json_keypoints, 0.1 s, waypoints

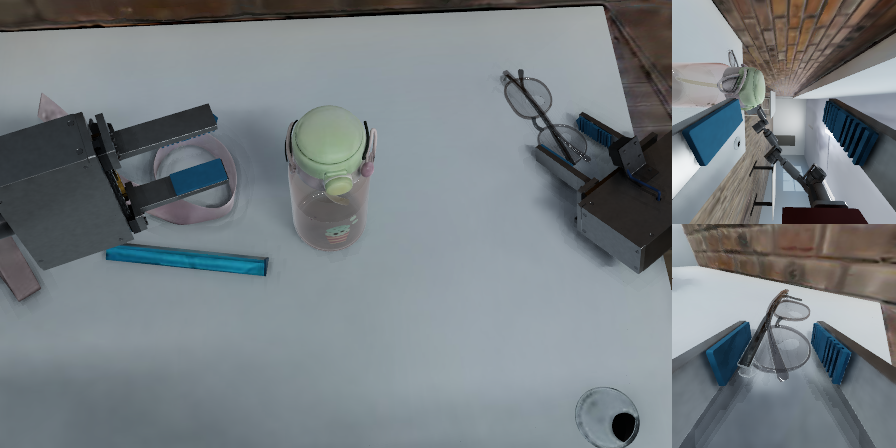R 585 -264 15, 78 55 -30, 58 -82 1, 56. L 471 111 224, 31 -95 0, 1 0 100, 74. Camera 81 23 870, 44 -2 -90, -6 -100 0
{"right": {"points": [491.4, -329.2, 51.3, 563.3, -232.8, 14.4, 606.9, -294.6, 15.5]}, "left": {"points": [434.1, 225.2, 224.6, 471.8, 111.1, 271.1, 470.7, 111.2, 177.1]}}

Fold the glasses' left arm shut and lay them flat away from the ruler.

{"right": {"points": [490.6, -329.1, 50.8, 559.4, -228.0, 13.9, 610.0, -300.1, 15.9]}, "left": {"points": [433.0, 225.3, 224.5, 471.0, 111.3, 271.0, 470.4, 111.5, 177.0]}}
